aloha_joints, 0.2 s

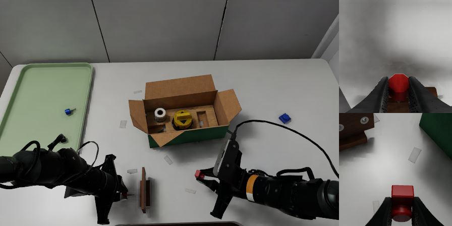R joints 33 88 -10 -37 -34 7, 189 -91 84, 37 68 -64, 90 -43 8, 17. L joints -31 95 -26 -58 23 -68, 163 119 33, -2 -39 -92, 100 0 -2, 16. Camera -1 -2 698, 53 -1 -85, -2 -100 0
[-0.546, 1.665, -0.453, -1.016, 0.406, -1.186, 0.16, 0.568, 1.532, -0.175, -0.644, -0.592, 0.127, 0.17]

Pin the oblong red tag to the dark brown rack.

[-0.554, 1.643, -0.465, -1.031, 0.412, -1.192, 0.00, 0.534, 1.865, -0.316, -0.899, -0.990, -0.013, 0.01]
